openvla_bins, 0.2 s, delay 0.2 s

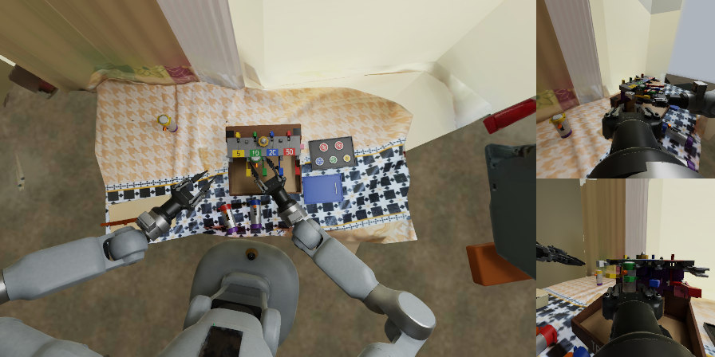R -37 -62 985, -54 -84 12, 84 -53 5, 47. L -181 -8 918, 65 -64 41, 72 69 -7, 31. Camera 1082, 0 -11 -99

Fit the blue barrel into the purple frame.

140 147 124 128 128 128 121 128 128 128 128 128 128 74
